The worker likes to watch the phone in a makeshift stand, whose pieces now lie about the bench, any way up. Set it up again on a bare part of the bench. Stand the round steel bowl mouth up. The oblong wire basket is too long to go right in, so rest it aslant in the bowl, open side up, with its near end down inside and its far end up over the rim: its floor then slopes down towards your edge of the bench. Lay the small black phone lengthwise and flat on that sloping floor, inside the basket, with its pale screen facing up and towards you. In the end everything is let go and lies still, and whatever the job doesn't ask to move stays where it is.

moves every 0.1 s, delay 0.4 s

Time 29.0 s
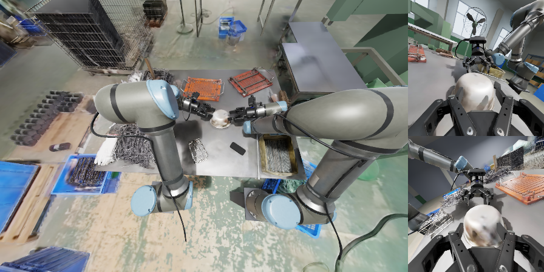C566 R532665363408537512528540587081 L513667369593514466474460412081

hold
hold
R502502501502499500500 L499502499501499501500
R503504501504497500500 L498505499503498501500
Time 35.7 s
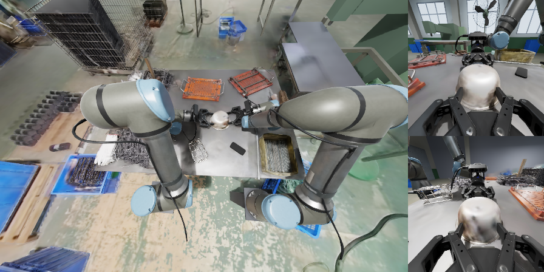C566 R533680367407538498498500600081 L513680366596529502503499400082

R503494503498503500500 L504497505498503499500
R502495503498503500500 L503497504498503499500
R502495502497503499500 L503498503498503498500
R502495502497503499500 L503498503497503499500
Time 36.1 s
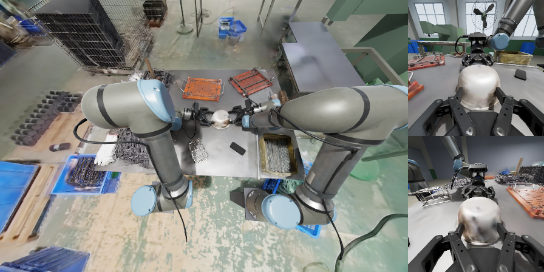C566 R534679368408539499501503600081 L514678368596526498499497400082

R503496502497503499500 L503499504497503499500
R503496502497503499500 L503499504497503499500
R503496502497503499500 L502500503497503499500
R503495502497503499500 L502499503497503499500
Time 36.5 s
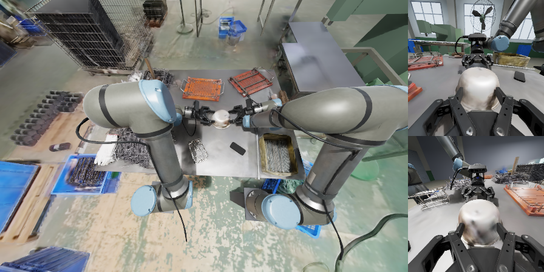C566 R535678368408540502504506600081 L515678369597525494496493400082

R502496502498503499500 L502499503497503500500
R502495502497503499500 L502499503497503500500
R502496502497503499500 L501499503497503500500
R501495502497503499500 L501499503498503500500
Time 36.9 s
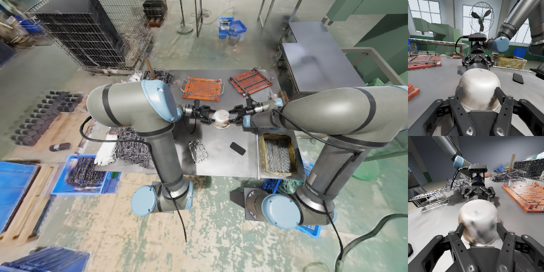C566 R536677369409541503508510599081 L516677371597523490492489401082

R501496502 L501499502
R501496501498502499500 L501499502498502500500
R500496501497503499500 L500498502497503500500
R500495501495504499500 L500498503496504500500
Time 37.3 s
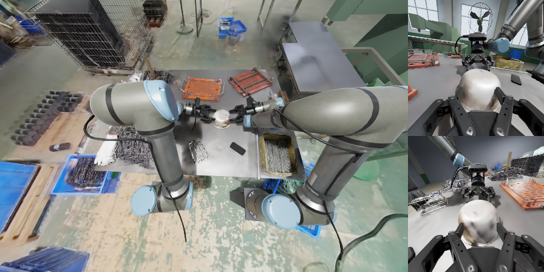C566 R537676369410542505512514598081 L517677372596522485488485402082

R499494501495504500500 L500498503496504500500
R499494501495503501500 L499498503495504501500
R498494501495504501500 L499497503494504501500
R498494501496503501500 L499497501495504501500
